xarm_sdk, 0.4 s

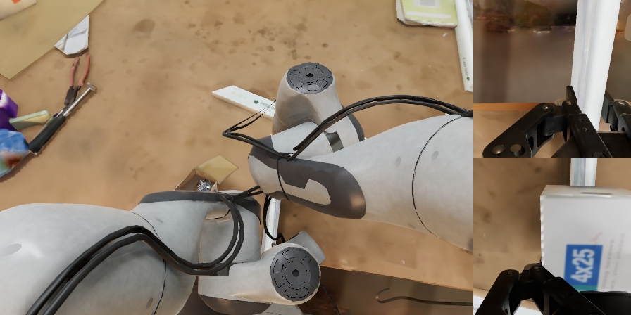R 458 -105 114, 2 -1 -100, 8 100 -1, 75. L 214 -79 47, 11 4 -99, 8 100 5, 28. Camera 119 -18 851, 43 3 -90, 8 -100 0
right.set_servo_cartesian([458.5, -105.2, 114.4, -179.6, 1.3, 175.1])
right.set_gripper_position(725)
left.set_servo_cartesian([214.0, -79.1, 47.4, 177.3, 6.0, 174.8])
left.set_gripper_position(269)

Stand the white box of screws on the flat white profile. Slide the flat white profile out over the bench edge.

right.set_servo_cartesian([469.6, -101.0, 103.9, -179.9, 1.5, 175.4])
right.set_gripper_position(386)
left.set_servo_cartesian([213.3, -78.1, 46.5, 177.2, 5.9, 174.8])
left.set_gripper_position(3)
